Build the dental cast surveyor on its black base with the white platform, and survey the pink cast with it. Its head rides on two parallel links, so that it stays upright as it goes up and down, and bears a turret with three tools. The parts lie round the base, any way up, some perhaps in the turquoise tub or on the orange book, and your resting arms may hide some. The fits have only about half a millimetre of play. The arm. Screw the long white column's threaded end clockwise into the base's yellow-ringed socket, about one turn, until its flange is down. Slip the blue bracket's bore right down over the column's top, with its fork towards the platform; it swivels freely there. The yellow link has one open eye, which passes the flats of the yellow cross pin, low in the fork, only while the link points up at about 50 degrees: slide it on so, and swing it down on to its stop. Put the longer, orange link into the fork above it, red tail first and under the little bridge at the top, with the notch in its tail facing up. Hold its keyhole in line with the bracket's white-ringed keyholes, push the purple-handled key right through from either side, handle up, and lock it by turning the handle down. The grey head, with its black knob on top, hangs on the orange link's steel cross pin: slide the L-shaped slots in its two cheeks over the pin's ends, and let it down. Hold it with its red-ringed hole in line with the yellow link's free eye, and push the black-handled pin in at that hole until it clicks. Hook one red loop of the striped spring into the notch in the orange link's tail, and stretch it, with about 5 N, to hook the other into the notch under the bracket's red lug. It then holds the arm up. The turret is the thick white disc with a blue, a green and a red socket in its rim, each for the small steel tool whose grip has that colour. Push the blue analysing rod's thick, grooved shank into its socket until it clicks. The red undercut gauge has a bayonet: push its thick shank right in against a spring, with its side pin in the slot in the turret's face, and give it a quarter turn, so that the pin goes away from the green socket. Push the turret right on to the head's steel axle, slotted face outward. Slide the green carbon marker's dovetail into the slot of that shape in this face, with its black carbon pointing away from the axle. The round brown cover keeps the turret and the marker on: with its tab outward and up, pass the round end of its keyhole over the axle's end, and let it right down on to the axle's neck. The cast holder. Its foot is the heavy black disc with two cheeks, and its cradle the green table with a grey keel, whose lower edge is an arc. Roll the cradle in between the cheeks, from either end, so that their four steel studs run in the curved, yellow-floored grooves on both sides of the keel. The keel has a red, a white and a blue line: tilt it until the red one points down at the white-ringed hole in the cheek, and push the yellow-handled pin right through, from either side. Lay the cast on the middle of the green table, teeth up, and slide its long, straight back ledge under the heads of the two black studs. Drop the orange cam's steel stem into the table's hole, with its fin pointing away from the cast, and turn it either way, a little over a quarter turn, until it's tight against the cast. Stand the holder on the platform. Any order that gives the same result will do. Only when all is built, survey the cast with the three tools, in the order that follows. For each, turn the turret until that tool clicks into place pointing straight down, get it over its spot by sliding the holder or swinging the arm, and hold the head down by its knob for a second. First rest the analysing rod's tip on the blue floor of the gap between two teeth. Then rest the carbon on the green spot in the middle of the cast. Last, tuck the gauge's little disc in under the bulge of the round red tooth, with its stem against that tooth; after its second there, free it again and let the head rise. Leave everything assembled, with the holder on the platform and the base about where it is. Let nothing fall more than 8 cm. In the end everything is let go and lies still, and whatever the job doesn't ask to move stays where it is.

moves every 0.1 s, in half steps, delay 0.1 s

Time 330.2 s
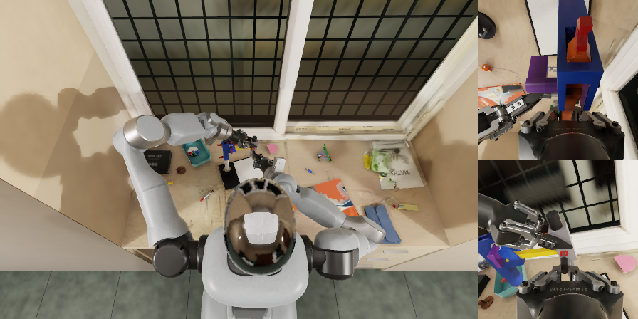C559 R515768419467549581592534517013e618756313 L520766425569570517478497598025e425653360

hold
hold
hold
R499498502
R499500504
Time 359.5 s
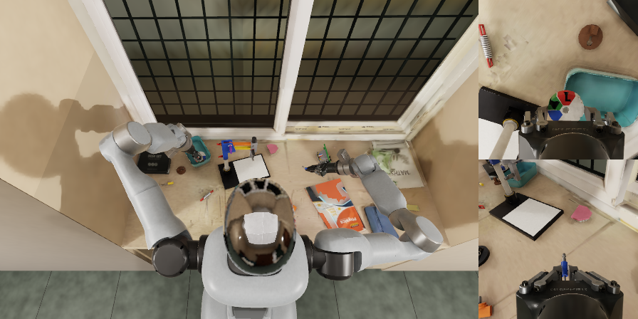C559 R580798411436569534557513581010e645724302 L449800430520595525436494576060e415658357

R441474452485496511491 L546496437502506497490
R464482468490498508491 L535498454501506498490
R461484468490498508491 L535496456502506497490
R454486458486498510491 L540494453507506497490
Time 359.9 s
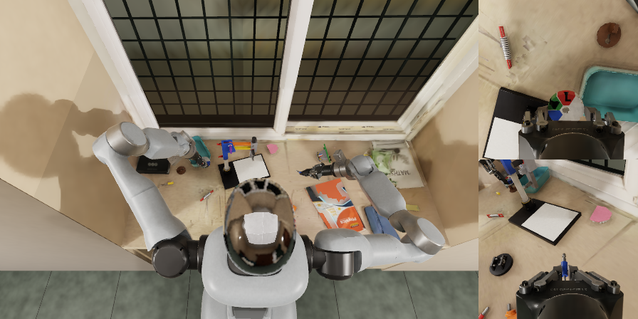C559 R571794404431568527555525580010e646723300 L455799421522594527438492578060e413654354

R443482453484498513491 L553494442505508496490
R463488469490498508491 L539498454502506497490
R462490471490498508491 L539494461504506498490
R450490463486498510491e502492504 L547490460507506497490
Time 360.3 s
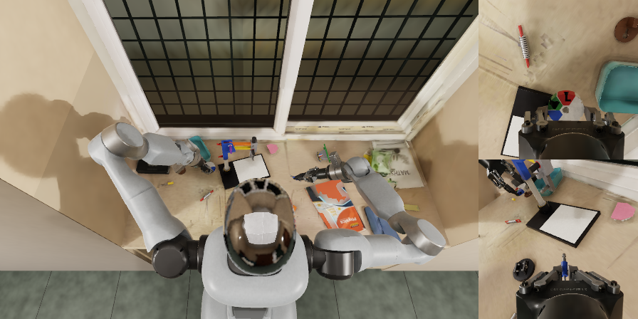C559 R563791396426565519552536577010e646723299 L462798412525592530441490580060e412652352

R439488455485498511491e502492504 L562490450506508495490
R460494470490498508491 L544494462502506497490
R459494471490498508491 L545494468502506497490
R445494467486498510491 L555490470507508497490
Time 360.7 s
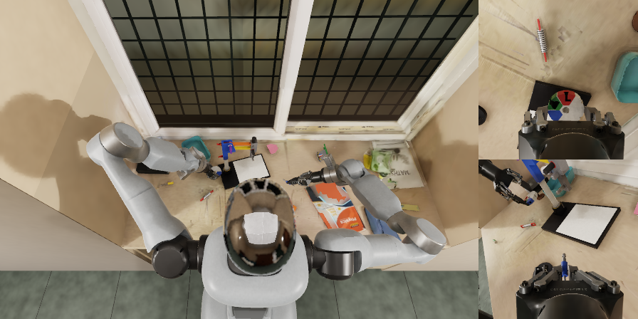C559 R553789389422561513549547573010e646722299 L471796405527590533444487582060e412650351

R430490461485496511491 L569488460508510496490
R451494473491498509491e500496514 L548492470505508496490
R450496477491498509491e499496519 L550494474504506498490
R444498478487498508491 L559492478506506499490
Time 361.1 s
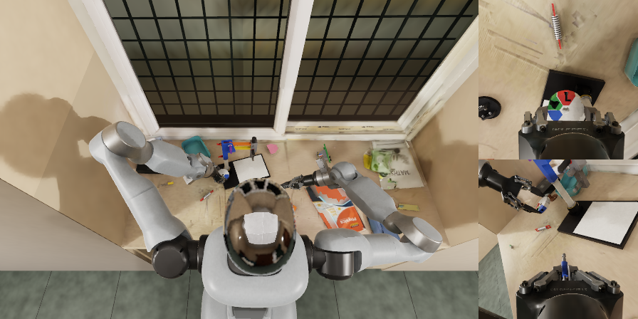C559 R542788383418556507545557569010e645724301 L481794400530588536447484583060e414649352

R427492476486498510491 L577488471505510496490e519508515
R447494482493498507491 L548494480503506495490e506508509
R449496496495498507491e491506530 L546494483502506497490
R445498508494498505491e487506542 L551494487504506498490
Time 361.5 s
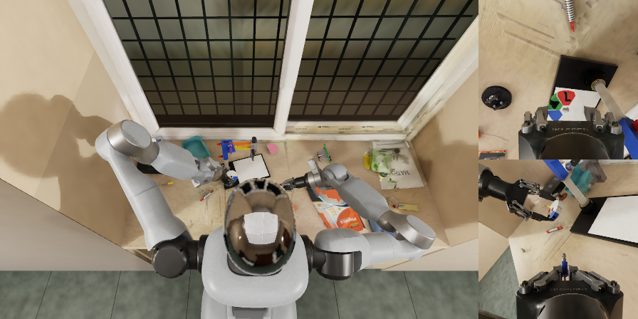C559 R532787380415552502541564565010e643727304 L491792397534586538450482585060e417650355

R446496511495498504491 L556492486504506498490
R457498509 L544494487
R475500504 L527496492
R478498507e497486529 L520498492
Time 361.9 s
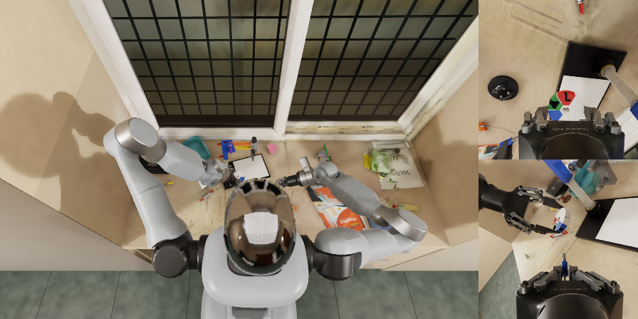C559 R523787381414551501540567563010e640729310 L500791395535585539452481586060e422651357

R479496512e498480535 L519500491
R485500514 L523498492501502498490
R486500512 L517498493
R486500510 L515498493
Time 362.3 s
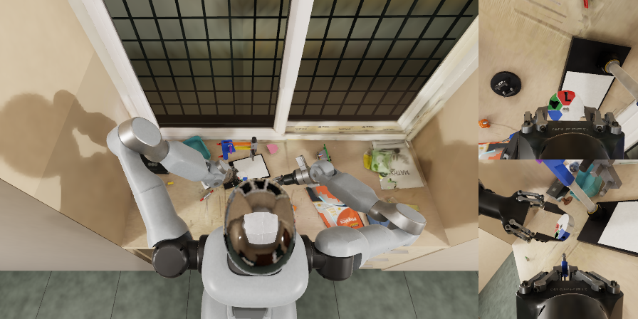C559 R519787383414550500539567563011e640727315 L503791394536585539452481586060e423651358

R487498508e498480528 L516498494
R487500508e499472533 L515500493
R491502509 L515500493
R496502509 L512500494500502500490
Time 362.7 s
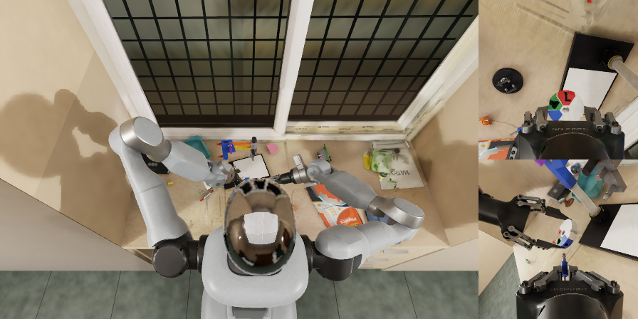C559 R517786384413550500539567563011e639725319 L505790394536585539452480586060e424651359

R494498505 L509500494
Re499488512 L503500495
Re499488512 L503500495
L502502497
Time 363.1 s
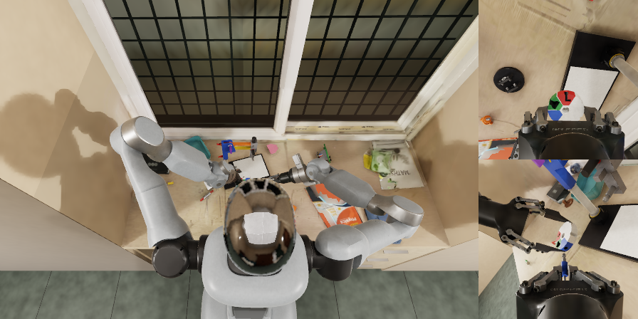C559 R516786385413550500539567563011e639724320 L506790393536585539453480586060e425651359

hold
L502500497
L502500497
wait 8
R498502503
R494504505500500503491
R488504506
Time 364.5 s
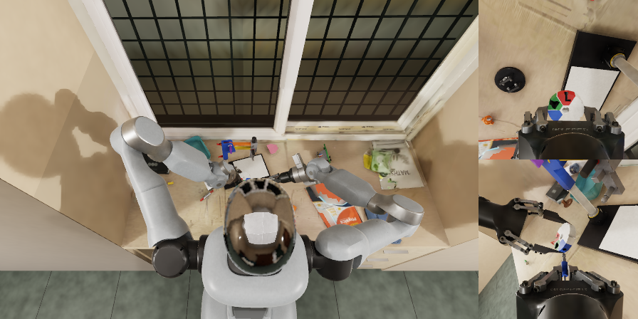C559 R516786386414550501539567563011e639723321 L506790393536585539453480586060e425651359

R486504502502500504491e496486519
R490502500e499482516
R500504497
hold
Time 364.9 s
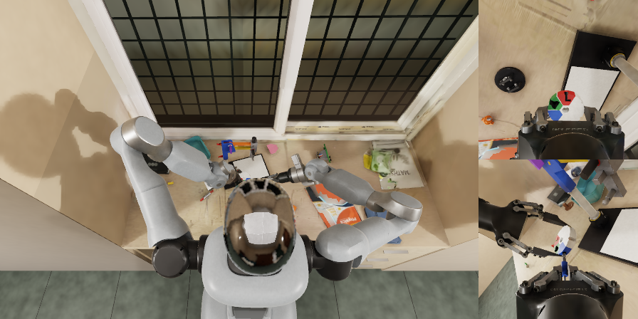C559 R514787387412548501538567564011e639722324 L506790393536585539453480586060e425651359

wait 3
R497500500
R494500501
R493500503
R491498503e496482519
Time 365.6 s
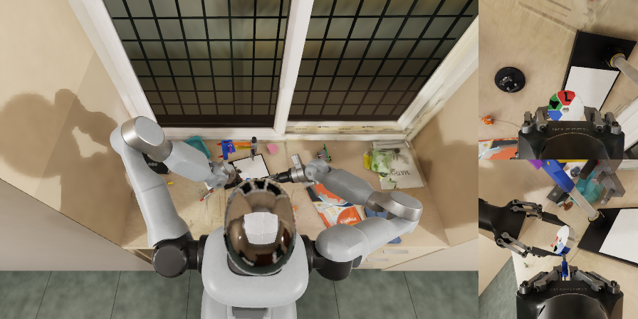C559 R514787387413549502538567564011e639721324 L506790393536585539453480586060e425651359

R491498503e496478524
R493500503
R493500503498498499491
R491500503
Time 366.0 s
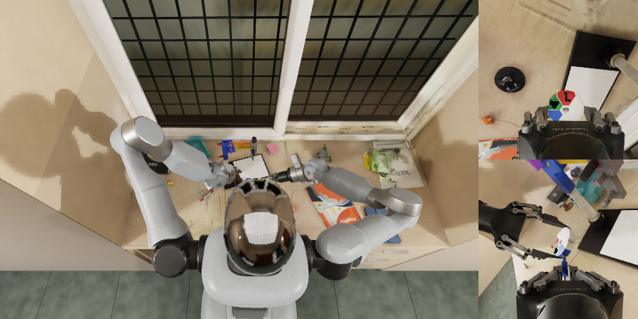C559 R513787387413549501538567563011e638719327 L506790393536585539453480586060e425651359

R493498503
R494500501e499490509
Re500488507
hold
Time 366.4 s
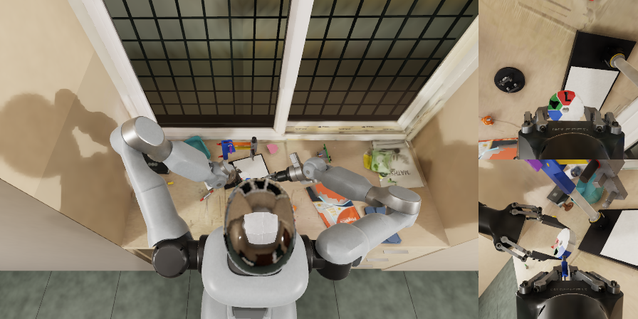C559 R512787388413549501538567563011e638718328 L506790393536585539453480586060e425651359

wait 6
R497498500
R496498502
R495500504
R492500504
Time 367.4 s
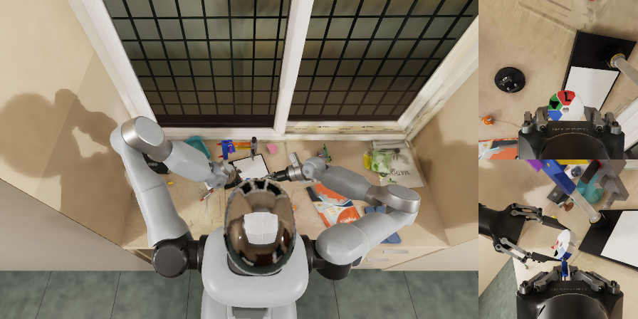C559 R512787388413549501538567563011e637717329 L506790393536585539453480586060e425651359

R492498504e495482518
R492498504e496478519
R494498505
R491498506
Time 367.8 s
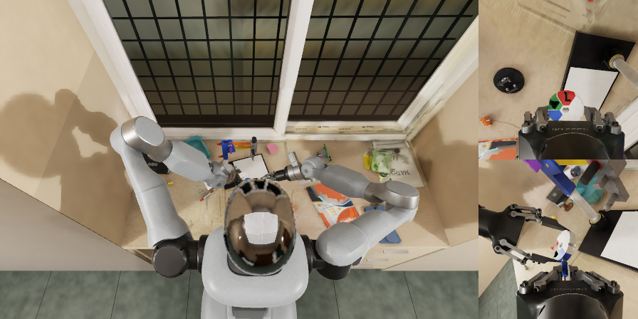C559 R511787389413549501538568563011e636715331 L506790393536585539453480586060e425651359

R489498505 L504500498
R492498504
R493498503500504503491e499488509
R494498501504506505491e504488501
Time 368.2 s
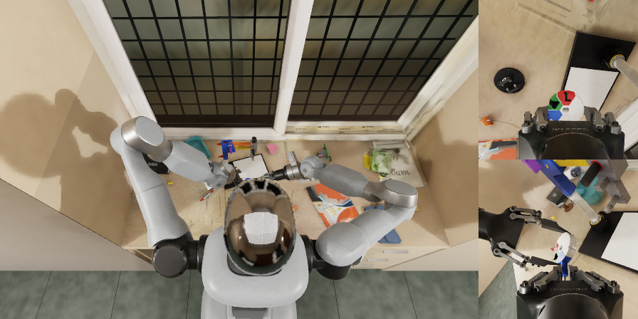C559 R510787390413549501539568563011e636715333 L506790393536585539453480586060e425651359

R497498498502500501491 L503498495
R498496499498494496491 L505498496
R499496502497492493491 L504498498
R498496503497492493491 L503498500
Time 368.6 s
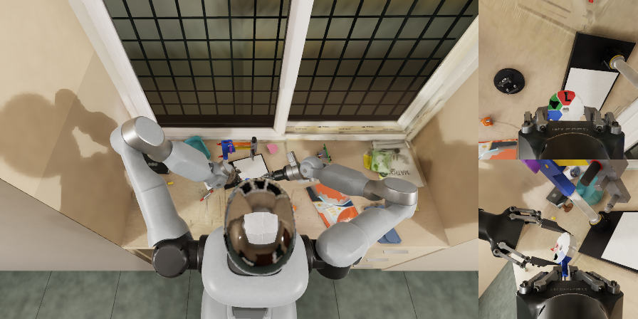C559 R509787389413549501539568563011e636714334 L506790393536585539453480586060e425651359

R498496503500498500491e494482515 L503498500
R495496504504504505491e502486504 L503498500
R497498500504504505491 L504498498
L504498498
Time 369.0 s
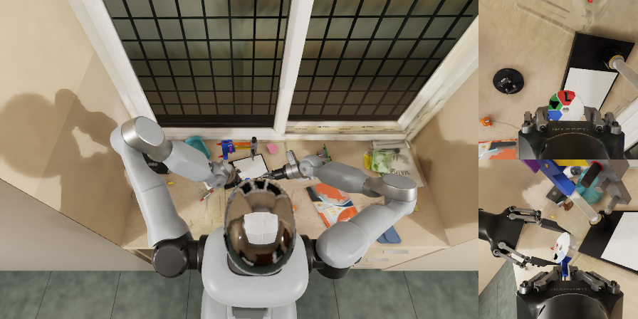C559 R509787390413550499539567563011e635711336 L505790394536585539453480586060e425651359

L504498498
R497496500 L504498498
R497496500 L504498498
L505498496
L504498498
L504498498
L504498498
L504498498
L504498498
L504498498
L504498498
R497498500500500500514 L504498498
R497498500500500500509 L504498498
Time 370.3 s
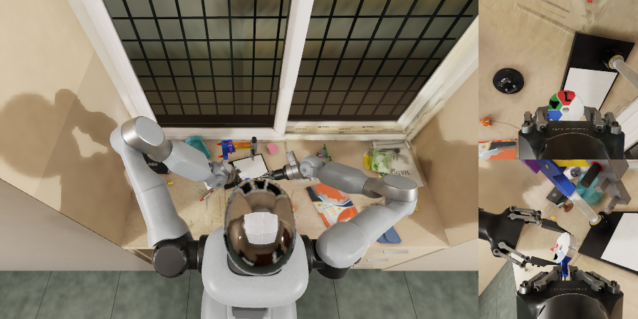C559 R509787390413549501538567563011e635711336 L506790393536585539453480586060e425651359

R498498499500500500507 L504500498
hold
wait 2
R514490500
R524484500
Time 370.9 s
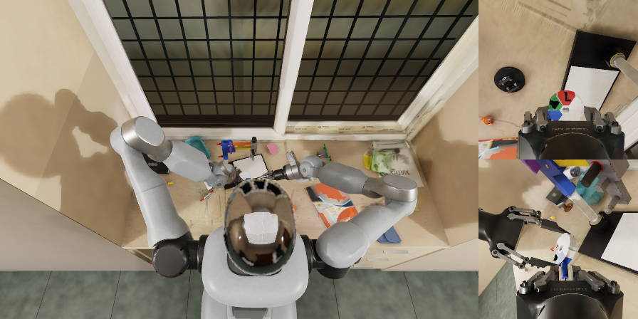C559 R509787390413549501539567563019e635711336 L506790393536585539453480586060e425651359

R528482502 L494502501
R517492500 L492502504
R526490498 L492502504
R538482498 L492502504
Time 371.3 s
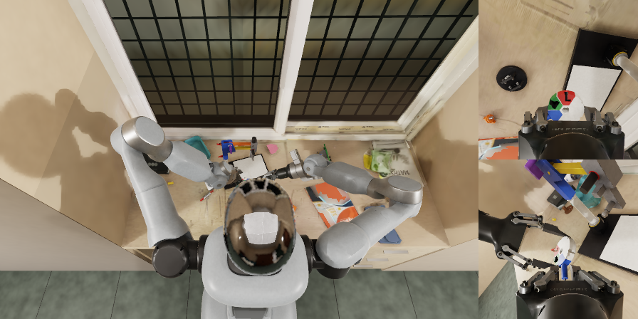C559 R513784390413549501538567563019e637709333 L507790393537584539453481586060e425651359

R533488501e512476489 L492502504
R514496500e503484500 L495500504
R503502495 L497500505
R501502496 L498498503
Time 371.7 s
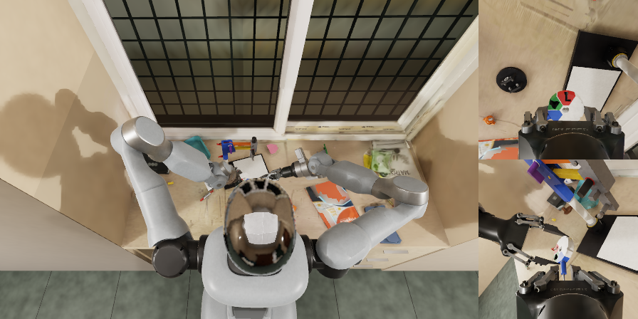C559 R518782390413549501539567563019e639706331 L507790392537585538453481586060e425651359

R501504496
R502504497
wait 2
R523500492497500493500
R547498484498502486500
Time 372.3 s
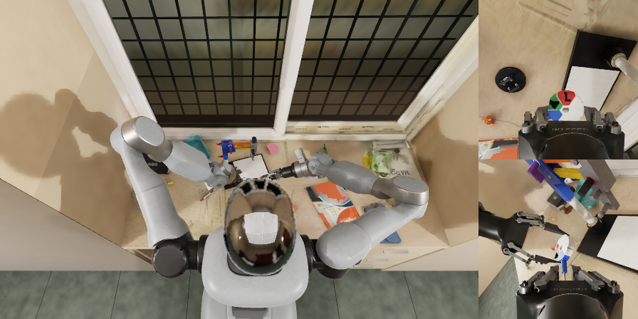C559 R518782390413550500539567563019e640705331 L507790393537585539453481586060e425651359

R557492491498506474500
R552490492497506466500
R537484492498506464500
R534490490498506464500e501436506
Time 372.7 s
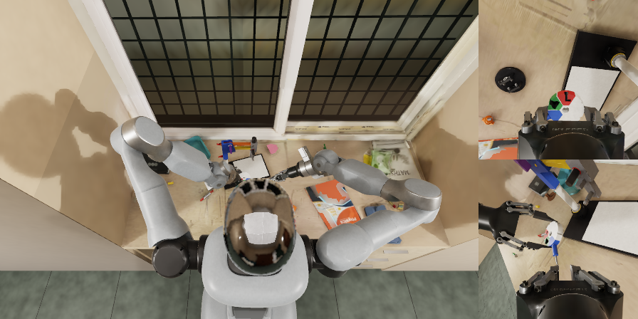C559 R528782388425566502554560559019e643698326 L506790393536585539453481586060e425651359

R531498480498504464506e490406525
R532506476498504462506
R528512466496504461506
R527518458496504461500e470426533
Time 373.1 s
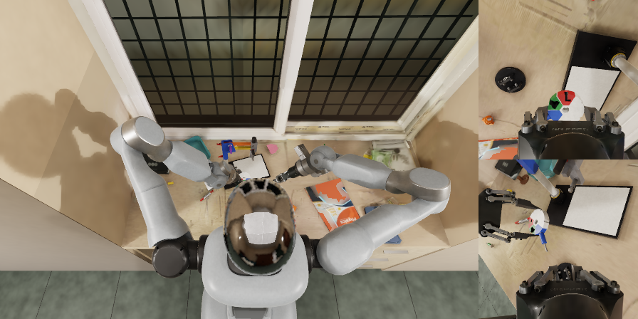C559 R534783385445583504571545554024e641684329 L506790393536585539453481586060e425651359

R527526451498502462500
R527532443496502463500
R525536437496504468500
R520536436496502471500e450452548
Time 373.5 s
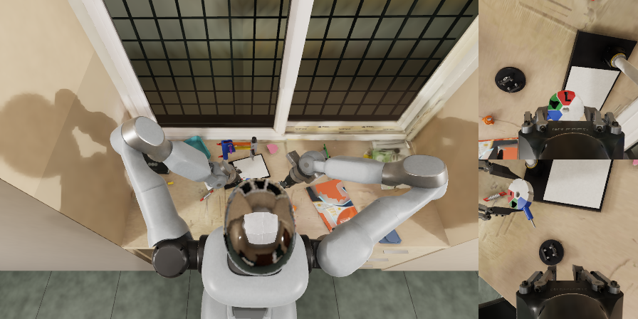C559 R540789376469595504583525550026e635674336 L506790393536585539453481586060e425651359

R517532444496500475500e444448549
R522532447497500476500
R523538443498502479500
R521542432497502481500
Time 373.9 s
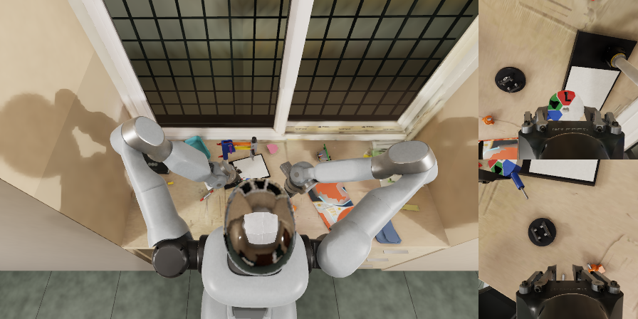C559 R543796367484599503587513547026e627667344 L506790393536585539453481586060e425651359

R512526455498500489500
R510524458497498493500e478498521
R516528460499500492500e478502521
R518528454497500491500
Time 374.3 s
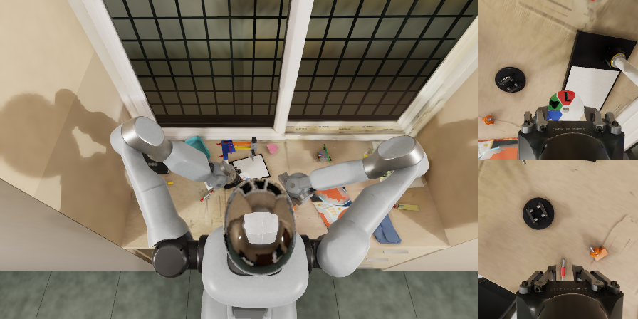C559 R546803356494600502589504546026e622669349 L506790393536585539453481586060e425651359

R512522462497500493500
R507514476
R507512480
R508512481
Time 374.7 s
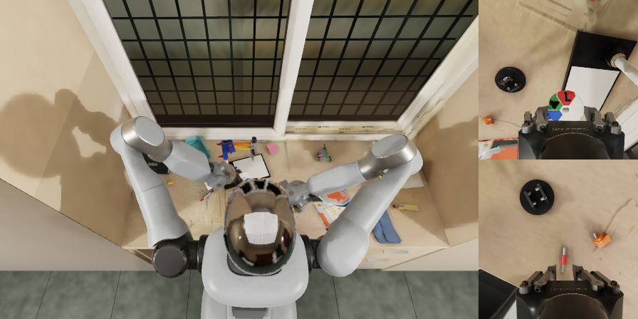C559 R548807350498600501589502546026e620671352 L506790393536585539453481586060e425651359

R508510481500500497500
R508508486
R506508487
R506508487
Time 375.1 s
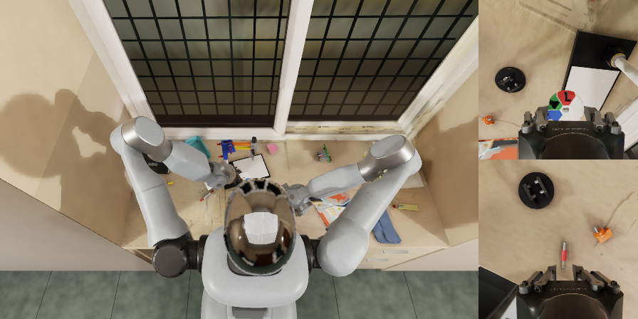C559 R549809347499600501589501545026e620672352 L506790393536585539453481586060e425651359

R506508487
R506508487
R506506492
R503502495
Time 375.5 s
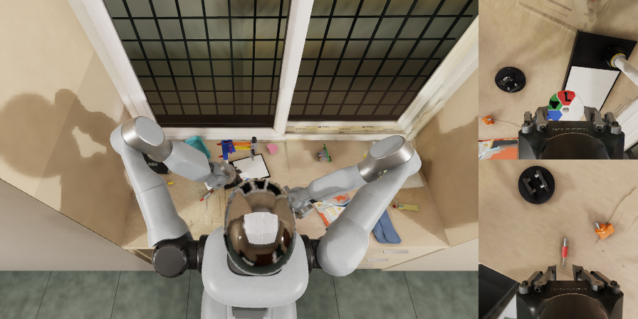C559 R550810345499600501589501546026e621673352 L506790393536585539453481586060e425651359

hold
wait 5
R498486510500506497500
R492472521500512497500
R487488530502510501500
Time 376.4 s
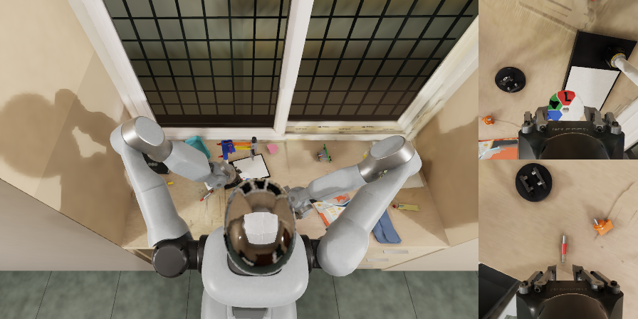C559 R550809345500600499591500542026e621673352 L506790393536585539453481586060e425651359

R490514525502508501500
R495518511
R497516505
R496516502
